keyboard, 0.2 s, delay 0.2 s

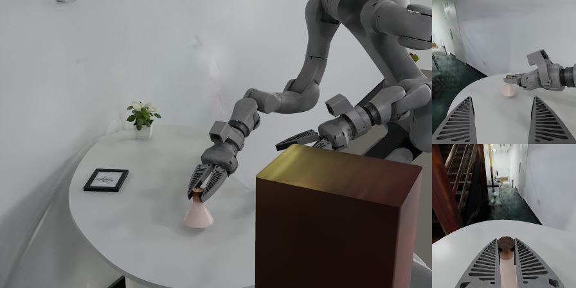R -49 720 1498, -43 42 -80, -88 0 47, 32. L 198 627 1549, -89 36 -29, -31 -1 95, 119. Camera 832, 0 36 93, 100 0 0

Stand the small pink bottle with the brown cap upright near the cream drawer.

R> d2 f5 s6 x11
